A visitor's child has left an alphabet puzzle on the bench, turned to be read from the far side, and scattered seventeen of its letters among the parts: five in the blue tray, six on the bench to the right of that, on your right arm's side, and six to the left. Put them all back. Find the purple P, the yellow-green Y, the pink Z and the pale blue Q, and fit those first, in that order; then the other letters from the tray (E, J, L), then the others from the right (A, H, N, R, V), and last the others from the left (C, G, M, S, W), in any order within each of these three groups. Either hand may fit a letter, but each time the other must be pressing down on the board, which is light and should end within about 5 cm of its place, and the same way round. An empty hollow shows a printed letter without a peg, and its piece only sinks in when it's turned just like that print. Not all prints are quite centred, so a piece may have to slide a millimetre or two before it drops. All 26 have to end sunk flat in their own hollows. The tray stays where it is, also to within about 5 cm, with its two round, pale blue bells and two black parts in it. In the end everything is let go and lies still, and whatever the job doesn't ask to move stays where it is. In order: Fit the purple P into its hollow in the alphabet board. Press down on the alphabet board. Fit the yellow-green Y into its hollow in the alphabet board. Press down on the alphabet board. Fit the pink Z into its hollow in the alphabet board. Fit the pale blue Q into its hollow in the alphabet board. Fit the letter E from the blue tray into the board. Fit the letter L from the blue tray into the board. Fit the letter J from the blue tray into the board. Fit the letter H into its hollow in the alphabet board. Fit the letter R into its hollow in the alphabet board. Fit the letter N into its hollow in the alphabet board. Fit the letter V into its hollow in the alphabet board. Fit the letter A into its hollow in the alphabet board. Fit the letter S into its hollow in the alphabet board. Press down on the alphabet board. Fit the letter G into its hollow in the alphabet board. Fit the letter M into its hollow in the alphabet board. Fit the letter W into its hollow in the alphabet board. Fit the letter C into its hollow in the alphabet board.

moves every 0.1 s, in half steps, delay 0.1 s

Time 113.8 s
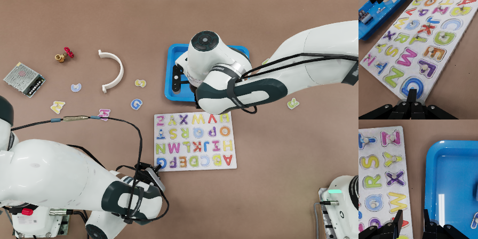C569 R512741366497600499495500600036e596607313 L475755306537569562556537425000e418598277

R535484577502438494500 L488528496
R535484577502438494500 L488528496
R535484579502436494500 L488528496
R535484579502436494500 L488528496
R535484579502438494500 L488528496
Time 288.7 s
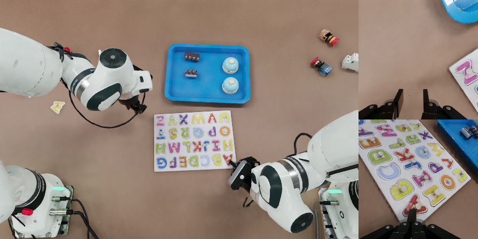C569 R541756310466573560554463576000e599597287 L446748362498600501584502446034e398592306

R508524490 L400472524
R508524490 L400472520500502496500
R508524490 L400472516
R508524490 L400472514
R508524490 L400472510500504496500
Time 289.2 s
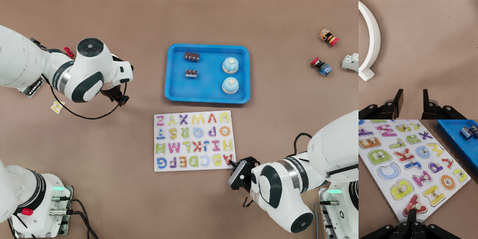C569 R541756310466573560554463576000e599597287 L429748370498600500585502448034e393592308

R508524490 L398472506500504496500
R508524490 L398474504500504496500
R508524490 L400474500500506496500
R508524490 L400474496502506496500
R508524490 L400474492502506496500
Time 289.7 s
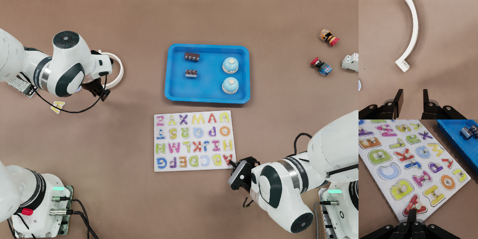C569 R541756310466573560554463576000e599597287 L413748374498600500586502450034e388591308

R508524490 L400474488502506496500
R508524490 L402474482502506494500
R508524490 L404474480502506494500
R508524490 L406476474502506494500
R508524490 L408478472502506494500
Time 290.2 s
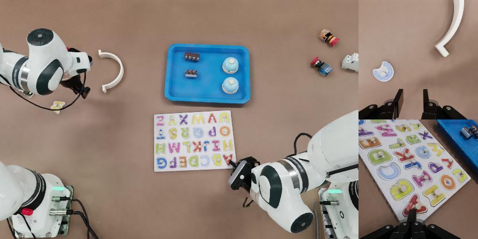C569 R541756310466573560554463576000e599597287 L395747376497600500587503451034e382590308

R508524490 L409482466502506494500
R508524490 L413484461502506494500
R508524490 L441484463502506494500
R508524490 L451488463502506494500
R508524490 L461492463502508494500
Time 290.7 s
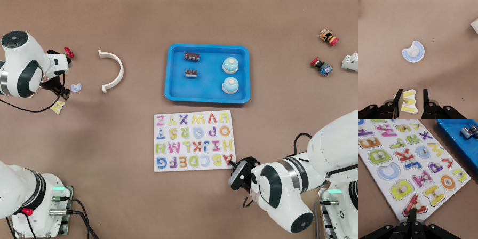C569 R541756310466573560554463576000e599597287 L378748374497600500588503453034e377589307

R508524490 L461494465502508494500
R508524490 L471494466502508494500
R508524490 L479500468502508494500
R508524490 L487504470500508494500
R508524490 L492508472500506494500
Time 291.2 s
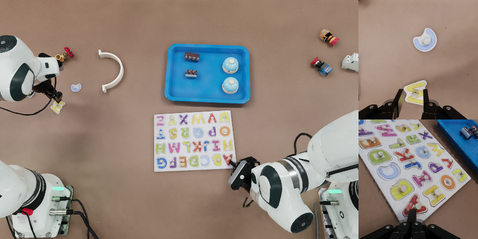C569 R541756310466573560554463576000e599597287 L372749372497600501588502452034e375589307

R508524490 L490510474500506494500
R508524490 L492510476500506496500
R508524490 L494514478500506496500
R508524490 L498514478
R508524490 L502516478500506496500
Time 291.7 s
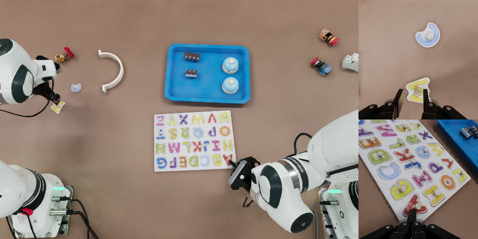C569 R541756310466573560554463576000e599597287 L370751372499600501588502452034e377590309

R508524490 L506514480500506498500
R508524490 L508508480500506498500
R508524490 L508504482500506498500
R508524490 L508498482500506496500
R508524490 L508496484500506496500
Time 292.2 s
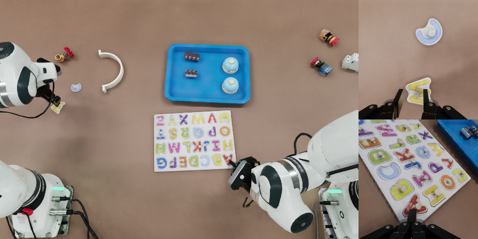C569 R541756310466573560554463576000e599597287 L370754371498600501588502452034e379591312

R508524490 L508494484500506496500
R508524490 L508494484
R508524490 L508494486
R508524490 L508492492
R508524490 L508490496
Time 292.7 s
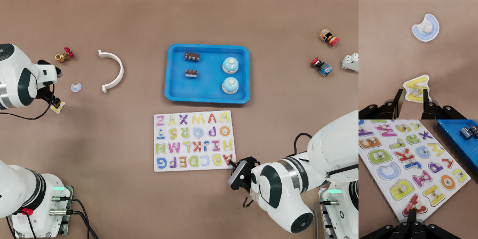C569 R541756310466573560554463576000e599597287 L370754369498600500586502449034e379591311

R508524490 L506490500
R508524490 L504492500
R508524490 L502496500
R508524490
R508524490 L496502500
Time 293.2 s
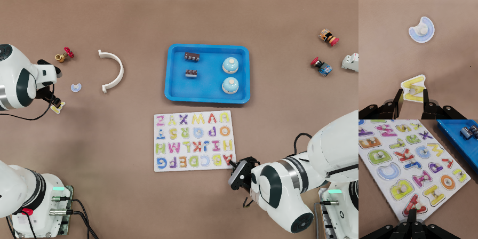C569 R541756310466573560554463576000e599597287 L371753369500600501586501449034e378590310

R508524490 L494502500
R508524490 L496502500
R508524490
R508524490
R508524490
R508524490 L496514498
R508524490 L494524498
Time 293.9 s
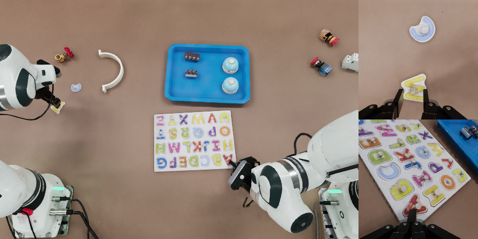C569 R541756310466573560554463576000e599597287 L371753369500600501586500450034e378590310

R508524490 L494528498
R508524490 L492532500
R508524490 L490530504498500506500
R508524490 L488524508500500506500
R508524490 L490520512500500506500
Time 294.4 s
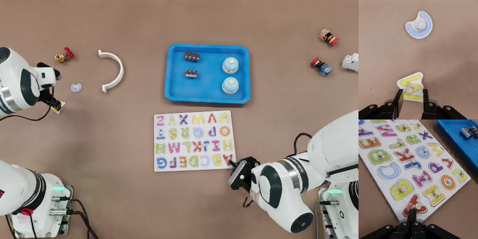C569 R541756310466573560554463576000e599597287 L371755367502600500586498450034e379591312

R508524490 L490516514
R508524490 L492514514
R508524490 L492514514
R508524490 L494514510
R508524490 L494512508
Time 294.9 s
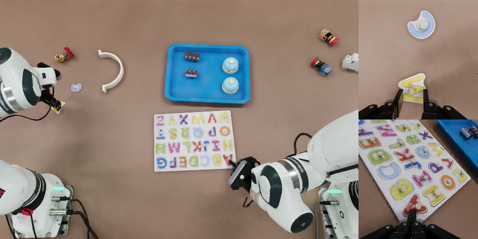C569 R541756310466573560554463576000e599597287 L370756368501600501586500450034e380592314

R508524490 L496508504
R508524490
R508524490
R508524490 L502494498
R508524490 L502494498500500498467
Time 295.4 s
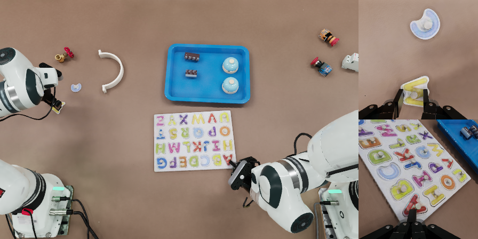C569 R541756310466573560554463576000e599597287 L370758369499600500586501449033e382593317

R508524490 L502494498500500498467
R508524490 L502494498500500498469
R508524490 L502496496500500500486
R508524490 L504468496500504500492
R508524490 L506440498500508500492
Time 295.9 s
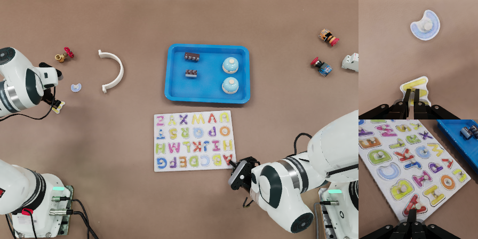C569 R541756310466573560554463576000e599597287 L369758369499600501586502448009e380592314

R508524490 L538410501500514498492
R508524490 L578388503500518494492
R508524490 L610400500502520490492
R508524490 L620418502502520490492
R508524490 L614444502502518494492
